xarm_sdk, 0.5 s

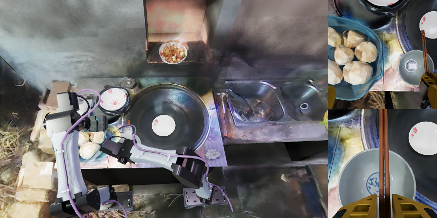R 246 135 294, 60 5 -80, 9 -100 1, 11. L 274 270 466, 43 -2 -90, 0 -100 2, 93. Camera -86 -16 1157, 52 -3 -85, -5 -100 1
right.set_servo_cartesian([246.1, 135.2, 293.6, 179.4, -36.8, 5.3])
right.set_gripper_position(97)
left.set_servo_cartesian([274.1, 269.8, 465.9, 179.0, -25.6, 0.3])
left.set_gripper_position(850)

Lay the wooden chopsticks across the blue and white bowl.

right.set_servo_cartesian([251.7, 141.1, 279.0, 178.9, -37.2, 5.5])
right.set_gripper_position(0)
left.set_servo_cartesian([274.1, 269.7, 466.0, 178.9, -25.6, 0.3])
